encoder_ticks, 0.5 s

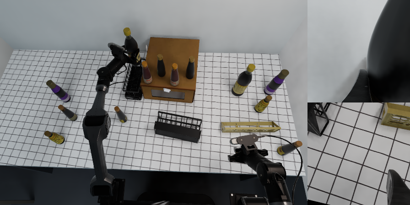R joints 6 48 -36 10 51 -13, 205 -252 178, 49 14 -86, 26 -97 -1, 24. L joints 4 137 -119 86 -32 -81, 673 267 234, 89 -42 -17, -43 -90 0, 62. Camera -6 2 1029, 42 13 -90, 11 -99 -10
2122,2594,1641,2159,2626,1903,24,2088,3606,693,3029,1682,1123,62

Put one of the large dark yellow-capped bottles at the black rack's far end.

2122,2594,1641,2159,2626,1903,24,2092,3648,731,2922,1662,1256,22
